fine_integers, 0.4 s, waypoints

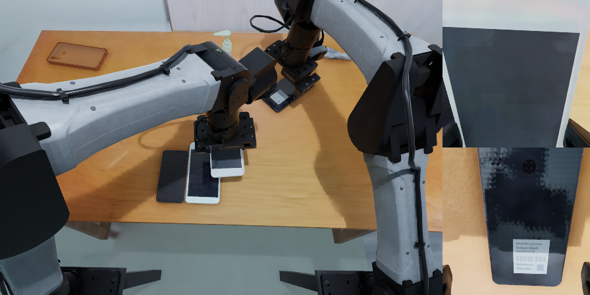R 482 -157 52, 6 3 -100, -76 -65 -6, 96. L 286 -8 65, 5 -6 -100, 7 -100 6, 74. Camera 49 -1 554, 43 0 -90, 1 -100 0
48174,-15719,5189,-28070,12951,-721,9583,28595,-845,6459,30774,1084,776,7371

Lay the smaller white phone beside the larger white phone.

48174,-15719,5189,-28069,12972,-716,9572,25979,-3740,5529,30782,599,598,6114
